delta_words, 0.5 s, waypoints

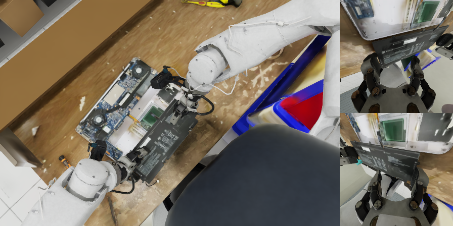R 33 921 191, -31 88 -37, 55 48 68, 83. L -92 923 39, 44 86 25, 47 -46 76, 83. Camera 1002, 0 98 21, 100 0 0

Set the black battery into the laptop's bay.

R left 51 up 5 away 50 tipnear 1 ccw 2 tipleft 1 close 4 L left 40 up 9 away 64 tipaway 2 ccw 1 tipright 1 close 3
